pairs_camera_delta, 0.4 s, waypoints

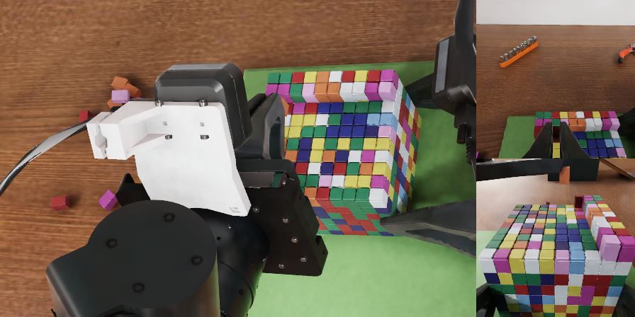R 105 1 757, -86 7 51, 16 -91 39, 81. L 17 -25 718, 30 -75 60, 90 2 -43, 6. Camera 698, -37 -41 -83

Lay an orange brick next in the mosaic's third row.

R: position x=+0 y=+0 z=+0 grip=-2 | L: position x=-2 y=+3 z=+7 rotation rx=-0.6 ry=-1.9 rz=+0.0 grip=-3
